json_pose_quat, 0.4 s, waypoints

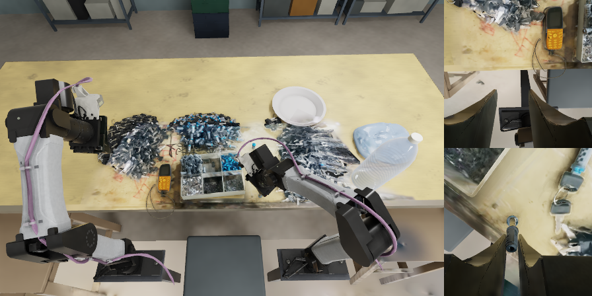R 244 -150 57, 27 23 -94, 71 -71 3, 13. L 277 350 316, 46 -1 -89, -3 -100 0, 35. Camera -86 -16 895, 53 1 -85, -1 -100 -2
{"right": {"position": [0.244, -0.150, 0.057], "rotation": [0.056, -0.908, -0.380, -0.170], "gripper": 0.013}, "left": {"position": [0.277, 0.350, 0.316], "rotation": [0.002, 0.971, -0.014, 0.237], "gripper": 0.035}}

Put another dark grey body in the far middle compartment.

{"right": {"position": [0.242, -0.152, 0.069], "rotation": [0.059, -0.904, -0.378, -0.191], "gripper": 0.000}}
